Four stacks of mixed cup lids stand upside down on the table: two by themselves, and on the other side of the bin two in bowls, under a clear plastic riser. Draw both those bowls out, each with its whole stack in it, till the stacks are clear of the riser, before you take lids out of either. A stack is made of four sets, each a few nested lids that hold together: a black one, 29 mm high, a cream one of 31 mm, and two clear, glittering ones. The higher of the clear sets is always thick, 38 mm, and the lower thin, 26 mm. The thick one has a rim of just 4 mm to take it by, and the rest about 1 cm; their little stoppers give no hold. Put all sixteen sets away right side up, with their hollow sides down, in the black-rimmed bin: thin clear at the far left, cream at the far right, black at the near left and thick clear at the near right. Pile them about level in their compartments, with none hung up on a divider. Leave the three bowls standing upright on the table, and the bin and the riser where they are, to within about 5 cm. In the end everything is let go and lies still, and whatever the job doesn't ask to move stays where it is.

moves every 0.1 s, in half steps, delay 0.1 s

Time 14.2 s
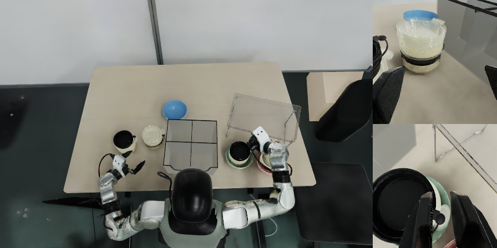C559 R572734364454569556579502561018e586708293 L445741348560517579580491441082e436735272

R506502502
R506500502
R506498504
R504498502
R504498502
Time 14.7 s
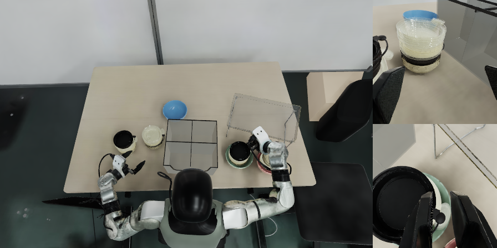C559 R572735364455570555579503561018e585708294 L445741348560517579580491441082e436735272

R502496502
hold
hold
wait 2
R492518498 L516482499496506498500
R484538497 L532464496494514494500
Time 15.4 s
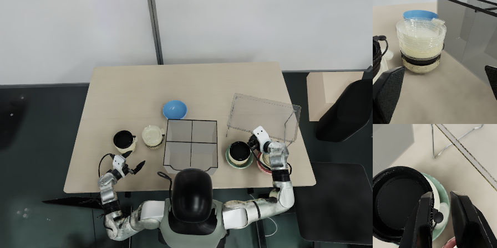C559 R573735364455570556580503560018e585708294 L445741348560517578580491441082e435734273

R484542497 L548454497492518492500
R490532499 L554456501489518491500
R494516500502498500482 L560460505489520491500
R496510500502498500482 L562462505487520489500
R498506498500500500493 L562468505487520489500
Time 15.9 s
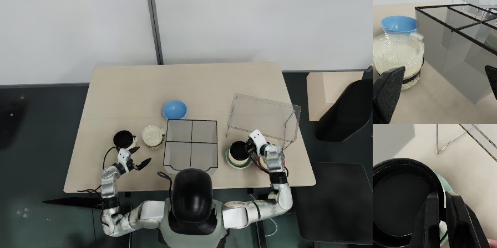C559 R571741364455570556580503560005e585712293 L455732349570519569571484432082e432731277

R498506496 L562468505487520491500
R498502496 L562470505487520491500
R498498498 L562470505487520491500
R498480496 L562472505485518491500
R498464498 L562472505486518493500
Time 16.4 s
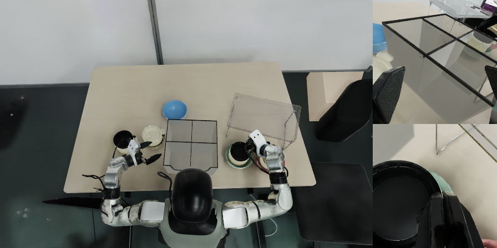C559 R571741364456570556580502560002e585712293 L469724351581518556559474424082e431728286

R482444503508502506500 L556476503488516493500
R464434508517502513500 L548480503488516493500
R454430510523504515500 L540484504490512495500
R450430511525502517500 L540482506490512495494
R446430511527502519500 L542480506490512495494
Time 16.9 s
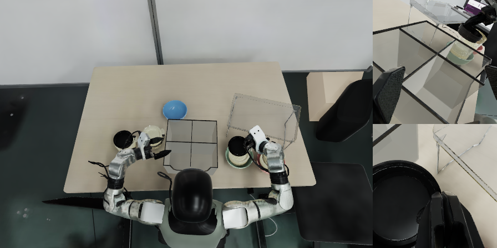C559 R566729366454562564581501558002e585711294 L480718352587517545549467419081e431725296

R452438509525500517500 L538482506490512495500
R450434509529500519500 L544482506490514493495
R450430509535498518500 L550476507490516493495
R462450504525498515500 L538482504492512494500
R468452502527498513500 L538484504490510495495
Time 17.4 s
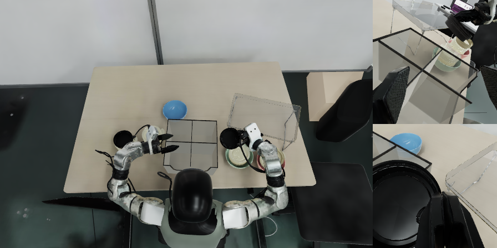C559 R556715369448540575582499557002e583716296 L489712354592516536539462416072e435723305

R466450502531498516500 L546478508490512495495
R460446502539496520500 L561466509492518492493
R464448502541496520500 L561470509490518493495
R470456500541496520500 L561474509490516495493
R476460501541498520500 L561470509490516495495
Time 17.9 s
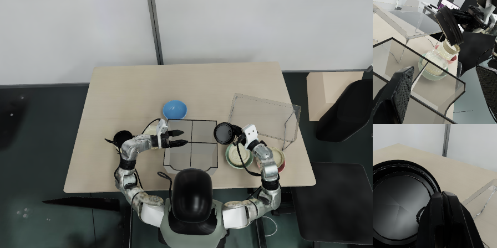C559 R549705369443513581581497558002e580724297 L500707356596513525528456415063e441721315

R486474501529500511500 L540480506494512496500
R488478499526498509500 L536484506494510496500
R488484497524498509500 L534482506496510496500
R486488497525496511500 L540476506496510496500
R486492497518496505500 L526486505498506498500
